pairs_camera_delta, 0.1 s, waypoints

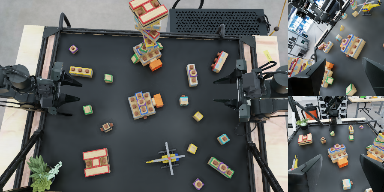R 234 -14 715, -93 4 36, 8 -94 32, 57. L -234 -14 793, 94 15 30, -30 79 53, 56. Camera 959, 0 -28 -96

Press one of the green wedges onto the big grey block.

R: position x=-10 y=-6 z=-19 rotation rx=-10.3 ry=+6.2 rz=+2.7 grip=+1 | L: position x=+0 y=+0 z=+1 rotation rx=+0.0 ry=+0.0 rz=-0.1 grip=+1
